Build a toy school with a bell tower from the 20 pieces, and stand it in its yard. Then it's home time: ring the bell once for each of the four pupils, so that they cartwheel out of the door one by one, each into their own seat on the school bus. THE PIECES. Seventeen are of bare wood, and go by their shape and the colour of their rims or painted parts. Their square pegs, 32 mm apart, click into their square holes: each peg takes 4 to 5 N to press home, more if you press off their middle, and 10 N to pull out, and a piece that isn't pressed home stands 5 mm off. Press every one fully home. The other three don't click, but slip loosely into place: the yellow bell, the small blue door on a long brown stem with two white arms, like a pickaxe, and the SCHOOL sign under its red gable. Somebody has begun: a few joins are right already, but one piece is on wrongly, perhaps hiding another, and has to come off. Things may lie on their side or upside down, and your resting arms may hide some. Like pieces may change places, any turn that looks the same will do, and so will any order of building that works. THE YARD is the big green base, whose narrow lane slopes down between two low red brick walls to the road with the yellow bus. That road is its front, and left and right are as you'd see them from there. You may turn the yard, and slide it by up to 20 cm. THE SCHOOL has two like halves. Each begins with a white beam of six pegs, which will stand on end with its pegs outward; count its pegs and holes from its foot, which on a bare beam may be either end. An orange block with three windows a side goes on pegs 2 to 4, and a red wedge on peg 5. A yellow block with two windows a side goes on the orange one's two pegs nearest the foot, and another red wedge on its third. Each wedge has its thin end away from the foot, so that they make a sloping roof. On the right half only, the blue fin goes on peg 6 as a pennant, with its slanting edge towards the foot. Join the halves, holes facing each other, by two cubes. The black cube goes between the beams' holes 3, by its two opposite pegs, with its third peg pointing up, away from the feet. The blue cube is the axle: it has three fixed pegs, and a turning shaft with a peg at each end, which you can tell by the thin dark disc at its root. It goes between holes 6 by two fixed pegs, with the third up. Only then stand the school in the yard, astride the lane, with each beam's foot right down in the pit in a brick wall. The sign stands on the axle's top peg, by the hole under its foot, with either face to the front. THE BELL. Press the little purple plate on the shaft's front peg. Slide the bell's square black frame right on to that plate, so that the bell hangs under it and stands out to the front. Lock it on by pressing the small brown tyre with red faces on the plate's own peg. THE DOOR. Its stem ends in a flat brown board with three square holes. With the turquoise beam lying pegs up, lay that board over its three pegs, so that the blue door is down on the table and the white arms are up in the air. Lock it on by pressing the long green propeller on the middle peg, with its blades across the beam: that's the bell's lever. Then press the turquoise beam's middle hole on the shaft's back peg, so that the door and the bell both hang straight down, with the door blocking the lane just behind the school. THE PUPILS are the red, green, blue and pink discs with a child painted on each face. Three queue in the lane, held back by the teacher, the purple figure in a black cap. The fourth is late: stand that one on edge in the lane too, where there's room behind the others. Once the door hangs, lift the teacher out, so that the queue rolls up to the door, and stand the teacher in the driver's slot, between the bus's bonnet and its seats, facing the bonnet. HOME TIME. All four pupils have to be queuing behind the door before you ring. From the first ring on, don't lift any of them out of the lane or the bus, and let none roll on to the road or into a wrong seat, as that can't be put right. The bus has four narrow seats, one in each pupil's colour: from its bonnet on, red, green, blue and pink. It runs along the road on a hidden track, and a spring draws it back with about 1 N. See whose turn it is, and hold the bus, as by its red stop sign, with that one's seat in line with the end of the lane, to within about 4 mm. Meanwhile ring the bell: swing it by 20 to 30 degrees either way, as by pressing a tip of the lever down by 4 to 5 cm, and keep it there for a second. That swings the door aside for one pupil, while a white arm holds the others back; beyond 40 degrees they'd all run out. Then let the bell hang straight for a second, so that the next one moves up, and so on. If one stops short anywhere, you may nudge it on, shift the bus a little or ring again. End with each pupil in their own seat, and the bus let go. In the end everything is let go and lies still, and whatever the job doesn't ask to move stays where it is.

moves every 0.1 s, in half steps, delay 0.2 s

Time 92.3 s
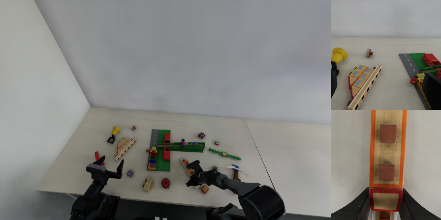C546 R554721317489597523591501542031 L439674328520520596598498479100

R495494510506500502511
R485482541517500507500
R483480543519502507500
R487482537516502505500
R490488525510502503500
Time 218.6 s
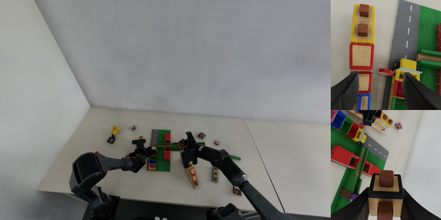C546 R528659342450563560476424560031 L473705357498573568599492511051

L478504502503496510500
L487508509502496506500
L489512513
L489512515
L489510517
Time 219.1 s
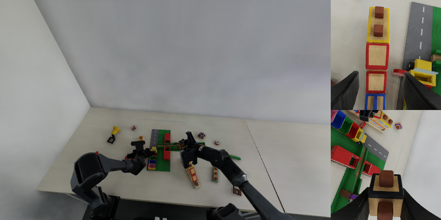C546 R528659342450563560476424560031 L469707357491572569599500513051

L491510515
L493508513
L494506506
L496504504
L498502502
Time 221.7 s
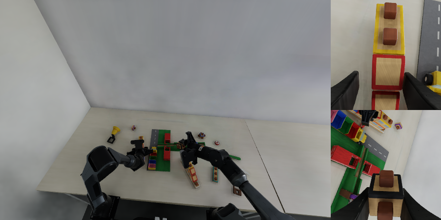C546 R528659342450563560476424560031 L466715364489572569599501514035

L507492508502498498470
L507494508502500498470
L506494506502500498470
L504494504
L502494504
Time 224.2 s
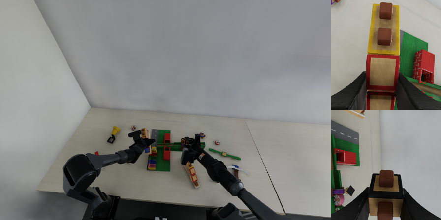C546 R534661349459535584517412544031 L477693368516569570591462517031

R438490442505468542490 L548430497494508448490
R437494434501466540490 L546426493492510448490
R437496428495464538490 L543424487490512451490
R438498424493464537490 L541422481488514451490
R440500424488462533490 L538422471486514451490
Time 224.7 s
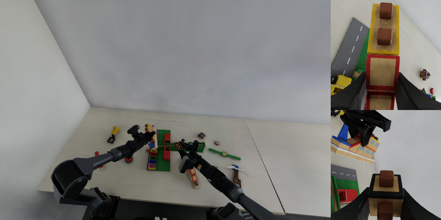C546 R523660339437517575533418547031 L484679369541562567573433517031

R442502424486462529490 L534422466482514451490
R439504454489474521490 L531424456479518453490
R435508485493484513490 L527428450477520456490
R458508503496494504490 L520436438471522460490
R480498507 L515440431467522462490
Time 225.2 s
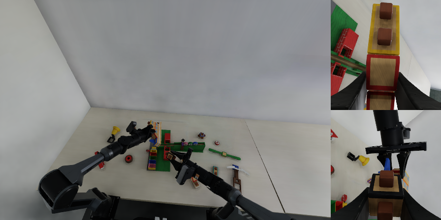C546 R510660327419510558535428560031 L489664363564551558550416521031

R494496504 L509452423464522468490
L504460417460522473490
L498470414456520479490
L494476414457518483490
L495484436467514488490
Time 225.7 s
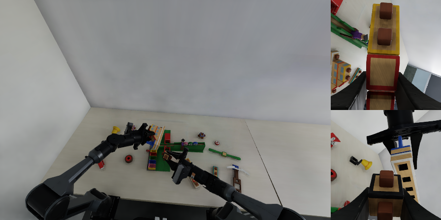C546 R508660328419510558535428560031 L489655350580548537534414537031

L496488444471512492490
L494488450475510494490
L495488454478508496490
L497490458480508495490
L500490466484508495490
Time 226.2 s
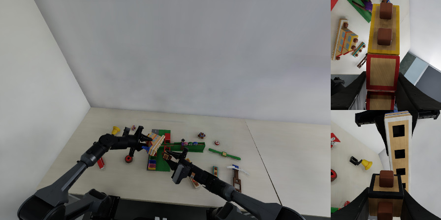C546 R507660328419509558535428560031 L487654340583550523533421552031

L498492472486508495490
L498492474488506497490
L498490472488506497490
L500490472488506497490
L500492472488506497490
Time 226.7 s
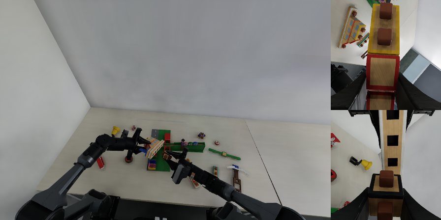C546 R507660328419509558535428560031 L485654335584552517534426558031

L500492478492506497490
L503492484494504496490
L503492490496504496490
L505492490496504496490
L505492490496504496490
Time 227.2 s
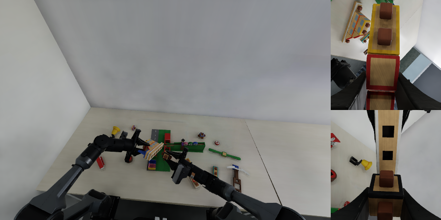C546 R507660328419509558535428560031 L484653333584552515534428561031

L505492490498504496490
L505494492
L504494496
L504496498
L502496498
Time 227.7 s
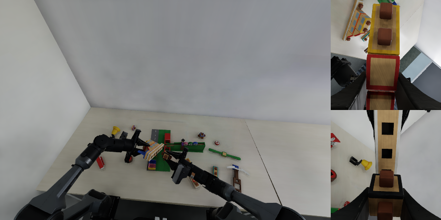C546 R507660328419509558535428560031 L485653332584552513535429561031

hold
hold
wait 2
R496500504
R495500510500498496490
R493500515502498494490
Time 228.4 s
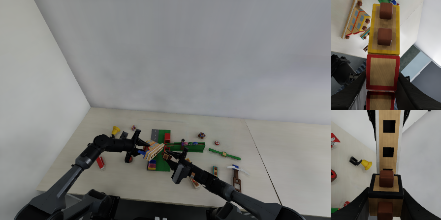C546 R507660328419509558535428560031 L485652332585551512534429561031

R493502511
R492508507
R494508506
R494508504
R496508504
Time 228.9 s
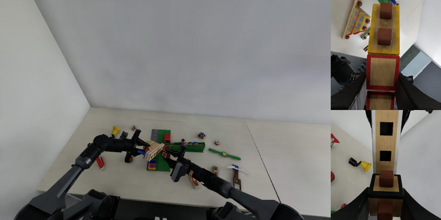C546 R505659330418509557533427560031 L485652332585551512534428561031

R500508502
R502508502
R502508502
R502508502
R500506500
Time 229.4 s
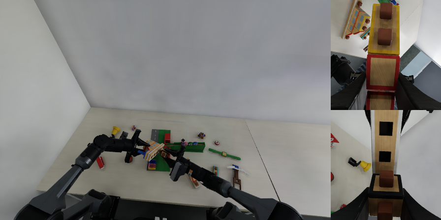C546 R505659330419510557533427560031 L485652332585551513534428561031

R500504500
hold
hold
hold
R498500502
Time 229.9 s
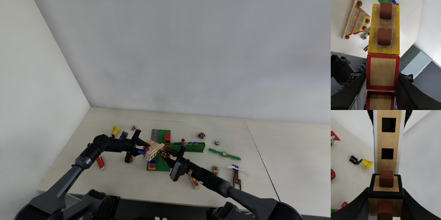C546 R505660330419511557533427560031 L485652332585551513534428561031

R494498502
R494500502
R494500502
R496502502
R494502502
R494502504
R496500504
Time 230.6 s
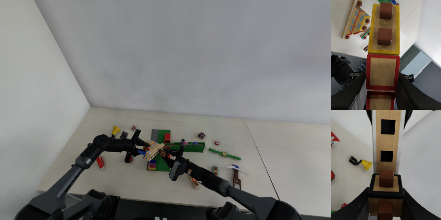C546 R504660331419511557533427560031 L485652332585551513534428561031

R494500502
R494500502
R494500502
R494500504
R496500502
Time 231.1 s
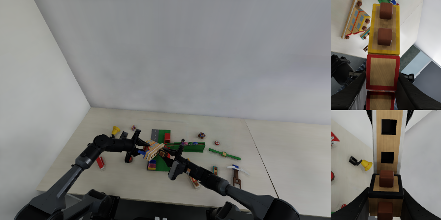C546 R503660331419511557533427560031 L485652332585551513534428561031

hold
hold
hold
R496500500500498500509 L502500498
R496498500 L504500496498502500490
R494496500 L506500494
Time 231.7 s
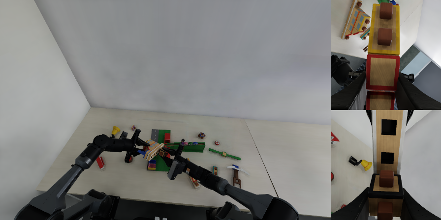C546 R502660332419511558533427560031 L485652332585551513534428561031

R494496500 L505500490496504498490
R492496501502498502500 L507500487496506498490
R492496499 L509500485494506496490
R492494499 L511498481494508496490
R492494499 L511498479494508496490
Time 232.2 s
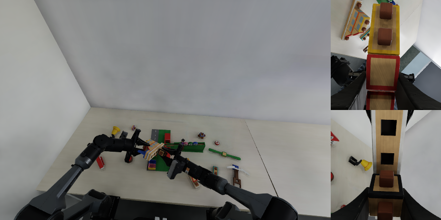C546 R502660332419511558533427560031 L485652332585551513534428561031

R492494497 L511498479494508496490
R494494496 L511498479494508496490
R494494496 L511498481494508496490
R496494498 L511498481494508496490
R496496498 L509500483494506496490
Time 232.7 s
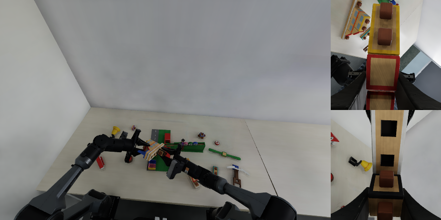C546 R501660332419511557533427560031 L485652332585551513534428561031

R496496498 L509500483494506498490
R496496498 L509500483494506498490
R496496498 L507500485496506498490
R496496498 L507500485496506498490
R496496498 L507500485494506498490
R496496498 L507500485496506498490
R496496498 L507500485496506498490
R496496498 L507500485496506498490
R496496498 L507500485496506498490
R496496498 L507500485496506498490
R496496498 L507500485496506498490
R496496498 L507500485496506498490
R498498498 L505500490496504498490
R500498500 L504500496498502500490
R500500500 L502500500500502500490
R502502500500500500500 L500500502502500500490
hold
R506502498
R508502497
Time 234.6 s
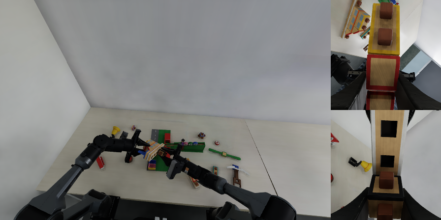C546 R501660332419511557533427560031 L485652331585551512534428560031

R510502495
R508502495
R508502495
R508504497
R508504497
R506504496
R506504498 L498502504
R504504498 L496502504
R504504500 L496502504
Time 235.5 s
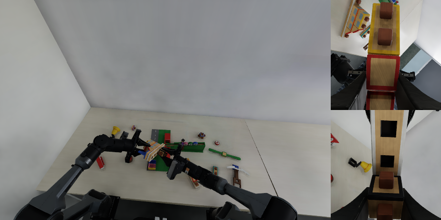C546 R501659332418510557533427560031 L486652331586550512534428560031

R504504500 L496502506
R502504502 L496502506
R502504502 L496502506
R502504502 L496502506
R502504502 L496502506
R502504502 L496502506
R502504502 L496502506
L498502504
R502504502 L498502504
L498500504
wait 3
R500502500 L500500502
hold
L500500498500502500490
R500500500 L502500498
R500500500500500500514
R500500500500500500514
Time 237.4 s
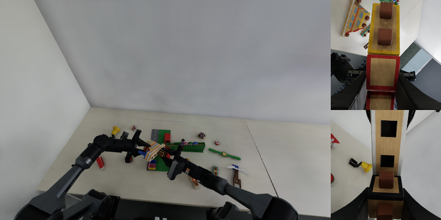C546 R501659331418510557532427560031 L486652331586550511535428560031

R498496500502500502508
R496492500
R496492500
R496492498
R500490494
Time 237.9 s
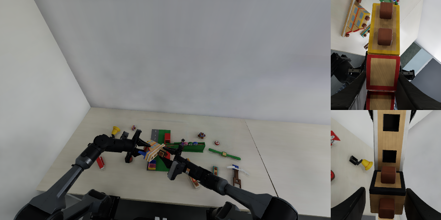C546 R502661332419512558532427560044 L486652331586550511535428560031

R503492492
R504494494
R504492494
R504490496
R502490496
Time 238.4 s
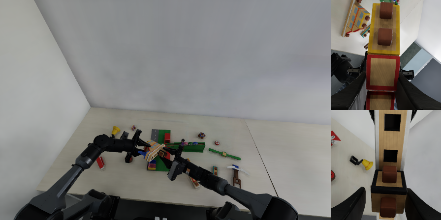C546 R502661331419511557532427560044 L486652331586550511535428560031

R502492496
R502492496
R502494496
R502496498
hold
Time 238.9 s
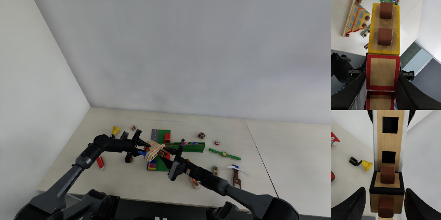C546 R503660331419510557533427560044 L486652331586550511535428560031

hold
hold
hold
R519496489
R540494475
R563494478496506498500
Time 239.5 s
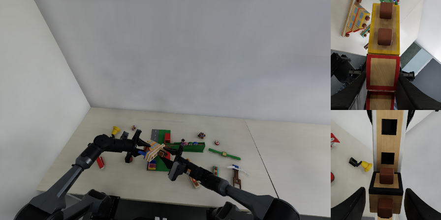C546 R504659330419509557533427559044 L486652331586550511535428560031

R575498487492512497500
R568504525487522493496
R556506556485528493500
R543506567485530493500
R543498573486532495493
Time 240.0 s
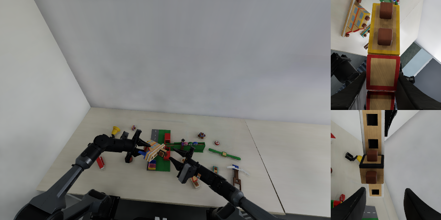C546 R517657330424512564538429559041 L486652331586550511535428560031

R546502579484534495493
R545504575484532495500
R550506577482534495493
R554506576480536497494
R549506569482532499500
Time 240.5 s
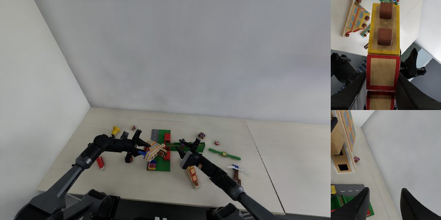C546 R525656344439519577548432555032 L486652331586550511535428560031

R553508566480534499500
R557510568478536500500
R550510559480530499500
R552514558478532500500
R559516562476534502500
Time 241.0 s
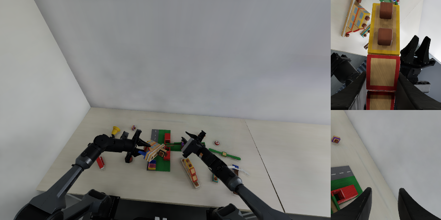C546 R535656357457528586560438550030 L486652331586550511535428560031

R550516551480528499500
R552520550478528502500
R556522554474532502500
R545520545478526502500
R549526545474528504500
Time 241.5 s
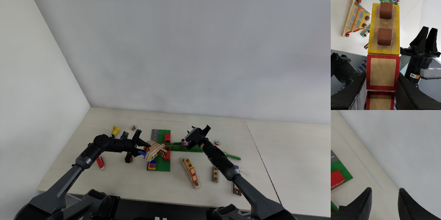C546 R546657368474539588570445545030 L486652331586550511535428560031

R556532550470530506500
R545528539476524504500
R545534537474524504500
R547540543470526506500
R538532533474522504500
